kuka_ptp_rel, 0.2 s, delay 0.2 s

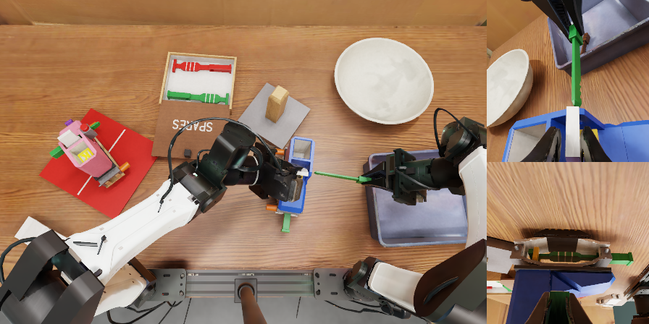R joints -27 84 61 -79 -34 69, 221 -256 155, 10 57 -82, -99 17 0, 11. L joints -42 85 45 7 35 56, 231 -94 190, 11 -90 -43, -84 14 -52, 11. Camera 55 23 816, 30 -1 -95, 0 -100 1

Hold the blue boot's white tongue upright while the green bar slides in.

R: GRIP(0.0)
L: PTP_REL {A1 0.74, A2 1.40, A3 2.53, A4 -3.27, A5 1.64, A6 -0.71}
L: GRIP(10.6)
